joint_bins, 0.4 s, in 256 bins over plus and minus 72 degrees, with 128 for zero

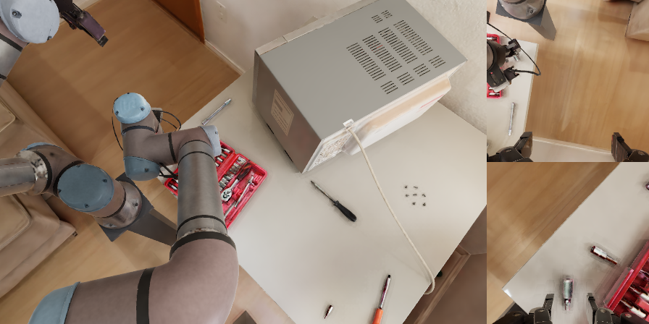R joints 150 -59 93 -124 -90 195, 207 317 42, -1 0 -100, 71 -71 0, 38. L joints 110 -120 107 -87 -91 8, 250 533 374, 18 4 -98, -22 97 0, 88. Camera 160 -116 928, 24 26 -93, 74 -67 0

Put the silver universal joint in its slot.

128 133 127 125 128 129 99 128 128 128 128 128 128 254
